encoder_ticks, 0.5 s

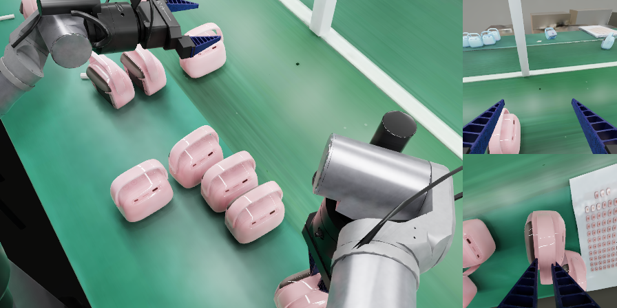R joints -75 -71 70 -88 -93 79 -37, 392 -300 158, 0 0 -100, -30 -95 0, 20. L joints -10 9 5 -115 17 41 99, 540 214 232, 96 -15 -23, -17 -99 -3, 103. Camera 162 -388 819, 33 44 -83, 80 -59 0
1197,1241,2844,1043,992,2950,1624,20,1936,2152,2101,738,2245,2513,3175,103

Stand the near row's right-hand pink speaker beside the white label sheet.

1226,1262,2857,1085,1008,2916,1596,0,1936,2152,2101,738,2245,2513,3175,103
